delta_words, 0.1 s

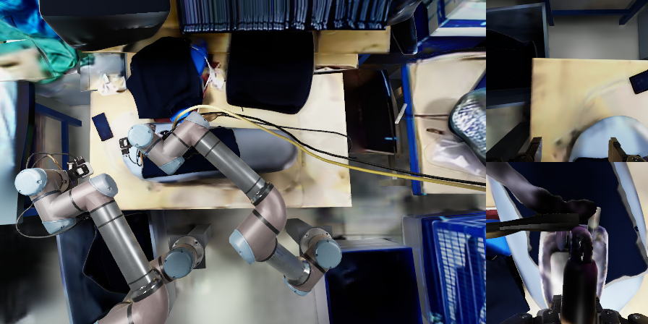R -381 1292 176, -21 98 6, -32 -1 -95, 31. L -586 1191 13, 0 100 1, -2 -1 100, 70. Camera 1543, 0 100 7, 100 0 0

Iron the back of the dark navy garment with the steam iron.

R right 70 up 49 near 16 tipaway 0 close 31 L right 0 tipaway 0 open 1
